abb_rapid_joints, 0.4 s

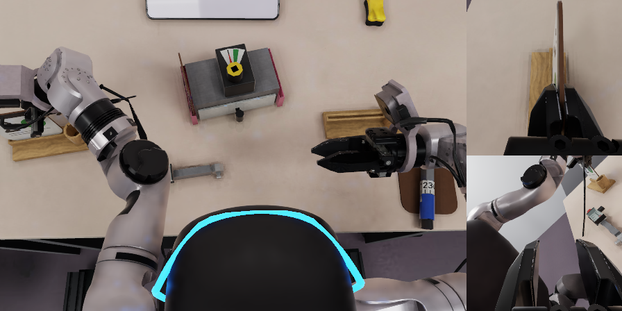R joints -26 -76 12 -3 84 49 78, 207 -115 192, -2 100 -2, 70 -1 -72, 29. L joints -82 10 73 35 15 32 72, 324 353 99, -10 69 -71, 99 13 -2, 3. Camera 62 15 671, 30 -1 -95, -4 -100 0
T_ROB_R: MoveAbsJ [-26.0,-76.0,11.5,-2.9,83.8,48.9,77.7], vmax, fine, tool0;
T_ROB_R: g_MoveTo 29.5;
T_ROB_L: MoveAbsJ [-82.3,9.6,72.5,35.3,14.8,32.4,72.0], vmax, fine, tool0;
T_ROB_L: g_MoveTo 2.9;

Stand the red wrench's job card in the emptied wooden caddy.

T_ROB_R: g_MoveTo 29.6;
T_ROB_L: MoveAbsJ [-80.6,10.0,73.1,38.5,14.8,28.9,71.2], vmax, fine, tool0;
T_ROB_L: g_MoveTo 0.0;
